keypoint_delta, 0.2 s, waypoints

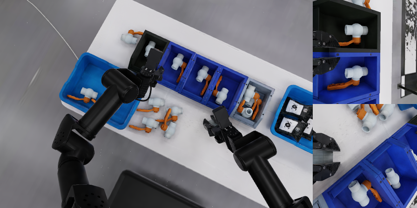R 229 1372 195, -25 85 46, 88 1 47, 28. L 5 1343 418, 25 82 52, 90 0 -43, 23. Camera 1410, 0 98 19, 100 0 0

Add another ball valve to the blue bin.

R501451509543496531495495500 L499501499480501508521502489
